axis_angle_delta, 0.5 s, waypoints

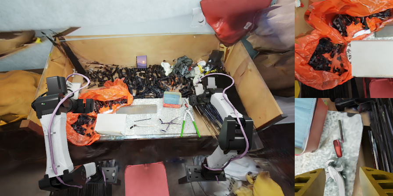R 401 -274 101, 36 19 -91, 20 -97 -12, 34. L 269 338 310, 46 1 -89, -1 -100 -2, 94. Camera -88 29 972, 51 -1 -86, -2 -100 0

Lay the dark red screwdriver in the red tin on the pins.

right position: 0.5 1.0 -1.3; rotation: 0.49 0.31 0.81 2.4; gripper: 3.4
